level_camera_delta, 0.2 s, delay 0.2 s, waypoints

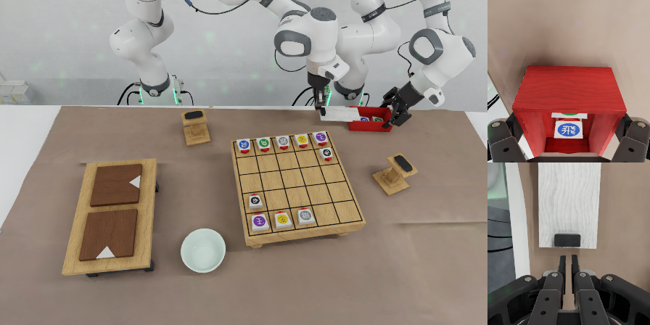R 279 788 827, 17 98 0, -1 0 -100, 8. L 527 844 820, -43 90 0, -1 -1 -100, 81. Camera 873, 1 81 59, 100 -2 0

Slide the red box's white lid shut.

R499517502500500500499 L500500500500500500460
